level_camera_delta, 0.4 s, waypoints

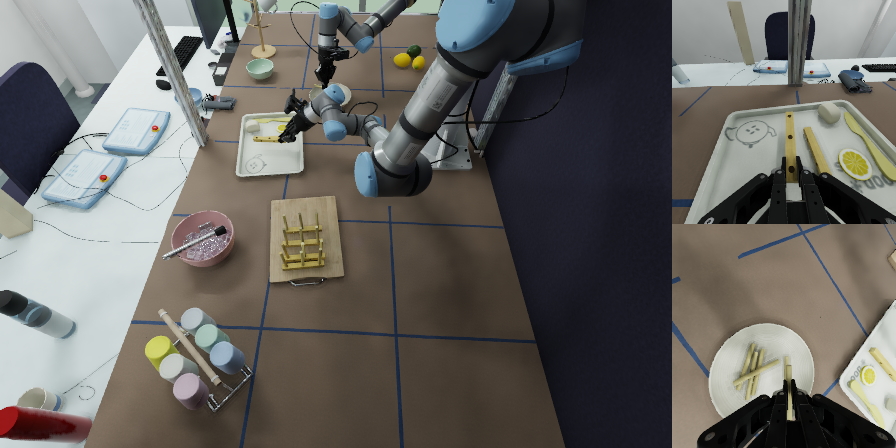R -59 932 1409, -8 96 -27, -60 -26 -75, 8. L -231 951 1084, -73 68 4, 6 0 100, 18. Camera 1015, -1 82 57, 100 1 0

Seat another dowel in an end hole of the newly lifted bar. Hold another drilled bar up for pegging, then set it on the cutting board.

R482404460457538482492 L570398526500549500482
